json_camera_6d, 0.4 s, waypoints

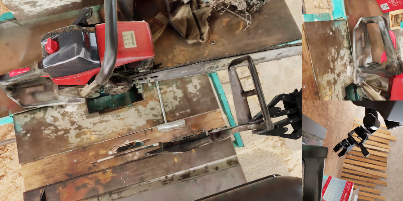R 219 52 552, -95 31 -2, -31 -95 7, 15. L -295 202 617, -2 -59 80, 100 -2 0, 107. Camera 758, 0 -30 -96
{"right": {"position": [0.219, 0.052, 0.552], "rotation": [-0.001, -0.071, -0.997, -0.309, -0.948, 0.068], "gripper": 0.015}, "left": {"position": [-0.295, 0.202, 0.617], "rotation": [-0.015, -0.804, -0.595, 1.000, -0.022, 0.004], "gripper": 0.107}}

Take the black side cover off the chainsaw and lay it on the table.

{"right": {"position": [0.237, 0.116, 0.554], "rotation": [0.109, 0.296, -0.949, -0.263, -0.912, -0.315], "gripper": 0.000}, "left": {"position": [-0.295, 0.202, 0.617], "rotation": [-0.015, -0.804, -0.595, 1.000, -0.022, 0.004], "gripper": 0.107}}
